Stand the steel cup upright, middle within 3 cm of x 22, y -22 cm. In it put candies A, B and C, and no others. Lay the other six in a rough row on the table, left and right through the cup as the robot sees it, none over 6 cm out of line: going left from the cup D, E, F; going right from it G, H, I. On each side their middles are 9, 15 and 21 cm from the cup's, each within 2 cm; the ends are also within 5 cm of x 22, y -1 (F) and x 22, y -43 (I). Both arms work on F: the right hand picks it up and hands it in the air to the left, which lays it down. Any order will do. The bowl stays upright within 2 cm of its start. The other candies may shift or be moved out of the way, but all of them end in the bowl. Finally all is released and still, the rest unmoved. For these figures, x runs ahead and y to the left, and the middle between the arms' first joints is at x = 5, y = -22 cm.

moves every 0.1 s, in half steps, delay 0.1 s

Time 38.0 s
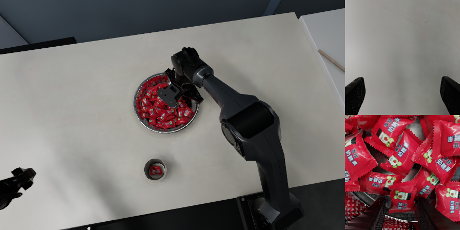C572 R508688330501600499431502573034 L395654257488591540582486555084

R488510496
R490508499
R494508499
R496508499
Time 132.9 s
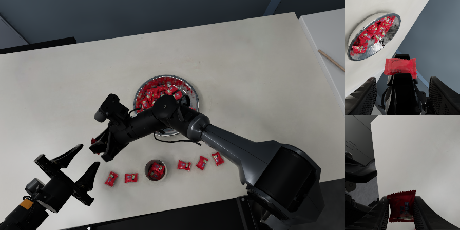C572 R447643277414546477512562578026 L446639272540543581452434558058

L514520530
L510518526
L509516521
L510516518
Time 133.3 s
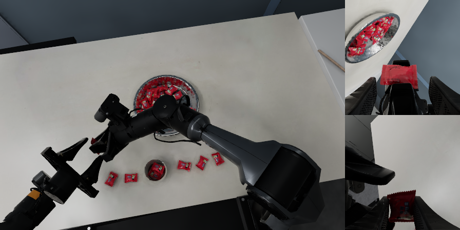C572 R447643277414546477512562578026 L448641277540542581452434558058

L510516518
L508516515
L508514515
L507512511
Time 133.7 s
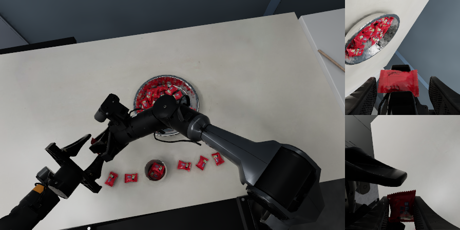C572 R447643277414546477512562578026 L449642279540542581452434558058

L505510507
L504508503
L502508502
L502508500
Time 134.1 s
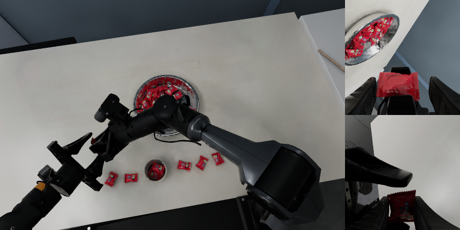C572 R447643277414546477512562578026 L450643280540542581452434558058

L502508500
L502506500
L502504500
hold
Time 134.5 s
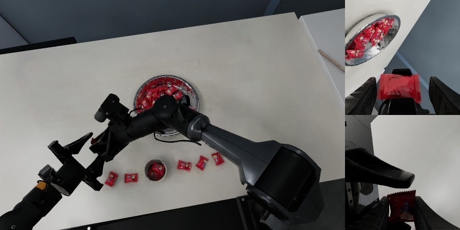C572 R447643277414546477512562578026 L450643280540543581452435558058

hold
hold
hold
L500500500500500500495
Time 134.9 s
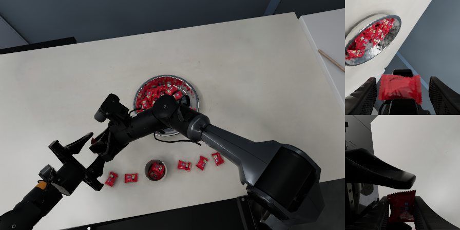C572 R447643277414546477512562578026 L450644280540543581452435559058

L500500500500500500495
L500500500500500500492
L500500500500500500492
L500500500500500500492
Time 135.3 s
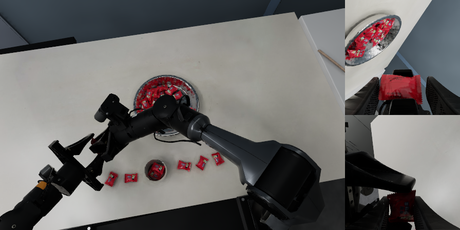C572 R447643277414546477512562578026 L450644280540543581452435559049

L500500500500500500492
L500500500500500500492
R500504498 L500500500500500500492
R500504498 L500500500500500500495
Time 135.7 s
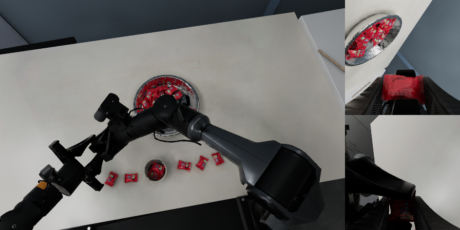C572 R447643278414545477512562578026 L450644280540543581452435559042

L500500500500500500495
L500500500500500500506
hold
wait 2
R500502498500500500514
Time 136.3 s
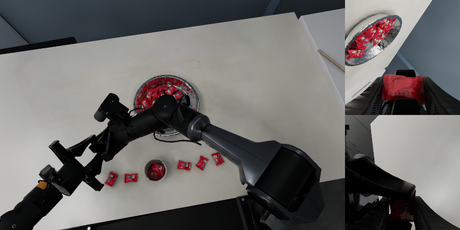C572 R447643278414545477512562578026 L450644280540543581452435559042

R500502498500500500514
R500502500500500500509
hold
hold
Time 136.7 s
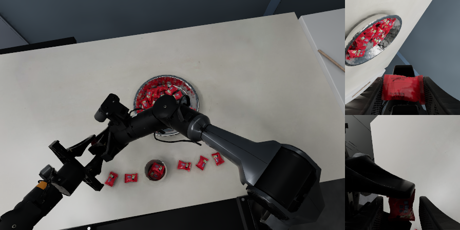C572 R447643278414546477512562578039 L450644280540543581452435559042

hold
R525486506
R553472514
R547474513
R556474520502502498500 L510516489495510509500
R565478523505504497500 L521534477489522519500
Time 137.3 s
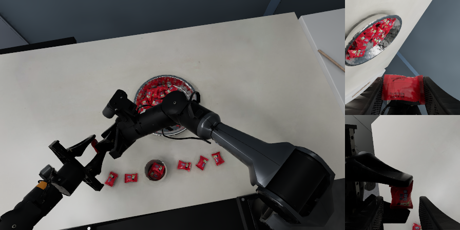C572 R452640279414545477512562578039 L450644280540543581452435559042

R580484532511508493500 L527548465486532526500
R583488538518512490500 L530552460484536528500
R557494526513508492500 L520532473489526519500
R559498527516510490500 L516530472491526521500
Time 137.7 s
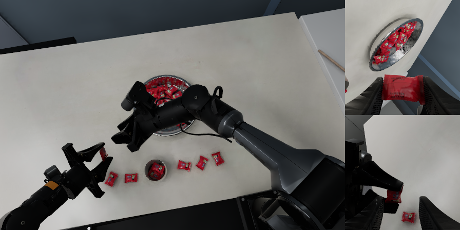C572 R464637284414549484517557581039 L453652275545555570470435570042

R568502534518514488500 L514534470488528525500
R581504540522518487500 L511542463488532531500
R587504545526520486500 L508546459485534532500
R589504541527520484500 L500546458485532532500
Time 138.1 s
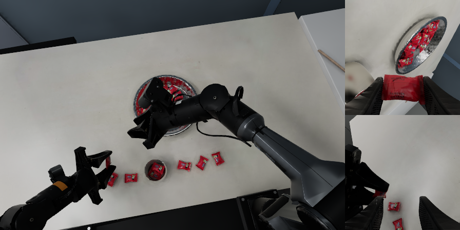C572 R475637288416554494525548584039 L455658270546566559491437577042

R589504539527520484500 L496544459485532532500
R590506535525518483500 L489542462485530534500
R590508533525518481500 L485540464485530534500
R591508531525520481500 L479538465487530536500
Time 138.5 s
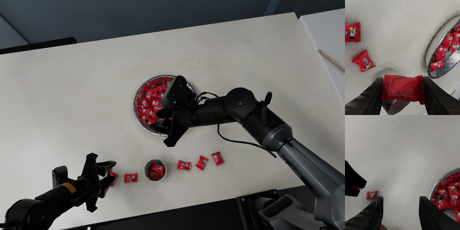C572 R487637292420560506534537586039 L455665264543577547513443581042

R591508529525520481500 L473536466487528536500
R589508525525520481500 L468532469487528536500
R590510523523520481500 L463528473488528539500
R590510519523520479500 L459526476488526539500
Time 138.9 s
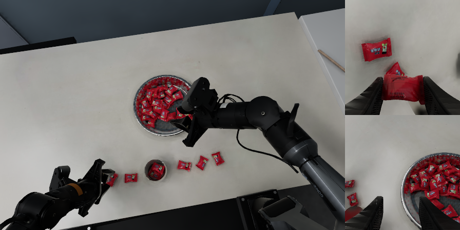C572 R503638295428566523546521586039 L450673258531589532540457581042

R591510517523520479500 L456522480490526539500
R591510515523520479500 L452518485492524541500
R589510513521520479500 L449514489492524541500
R588512508521520479500 L446508494494524542500
